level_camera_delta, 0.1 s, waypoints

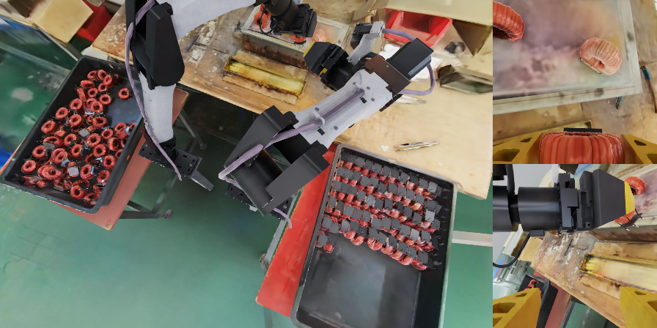R 163 394 375, -47 28 84, 69 71 15, 54. L 148 458 524, 54 79 29, 79 -37 -49, 50. Camera 654, -1 96 26, 100 1 0

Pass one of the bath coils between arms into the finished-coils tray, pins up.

R497500500500499498499 L498491449432490472458
